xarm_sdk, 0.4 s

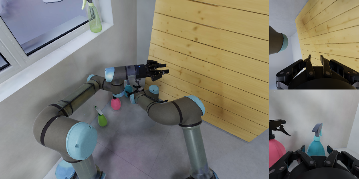R 716 115 106, 52 84 -14, 85 -52 5, 87. L 512 -142 557, 37 -93 -2, 93 37 9, 41. Camera -114 -92 1083, 64 12 -76, 18 -98 0
right.set_servo_cartesian([716.2, 115.4, 105.9, 161.3, -81.6, 77.1])
right.set_gripper_position(848)
left.set_servo_cartesian([512.2, -142.5, 557.2, 99.8, 84.7, 31.4])
left.set_gripper_position(396)

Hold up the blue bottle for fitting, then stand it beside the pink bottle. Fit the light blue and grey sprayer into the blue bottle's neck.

right.set_servo_cartesian([705.1, 96.2, 110.5, 159.7, -81.7, 78.5])
right.set_gripper_position(850)
left.set_servo_cartesian([512.4, -142.3, 557.2, 100.6, 84.7, 32.2])
left.set_gripper_position(399)
